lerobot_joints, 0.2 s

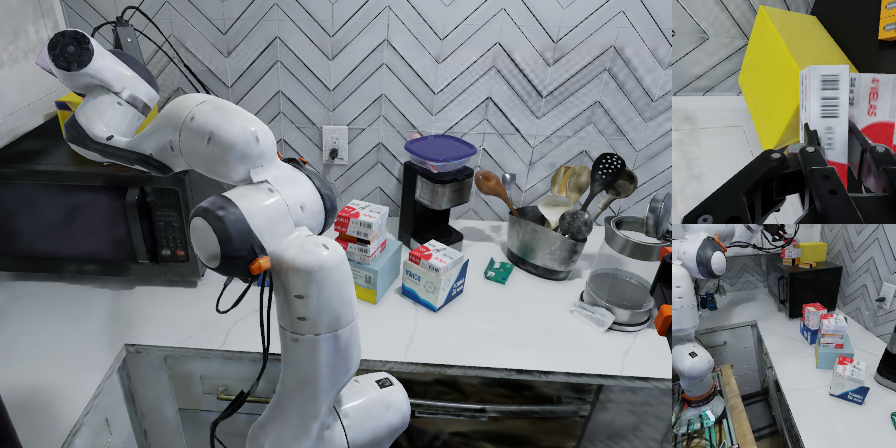R joints 25 11 18 -77 -46 140 -50, 642 469 497, 87 21 -45, -40 -24 -88, 24. Camera -502 21 835, 86 -5 -51, -5 -100 1
{"j1.pos": 25.3, "j2.pos": 10.7, "j3.pos": 18.3, "j4.pos": -76.9, "j5.pos": -45.5, "j6.pos": 140.3, "j7.pos": -50.3, "grip.pos": 27}

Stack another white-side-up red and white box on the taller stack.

{"j1.pos": 26.5, "j2.pos": 14.5, "j3.pos": 17.8, "j4.pos": -74.1, "j5.pos": -48.4, "j6.pos": 139.5, "j7.pos": -47.1, "grip.pos": 0}
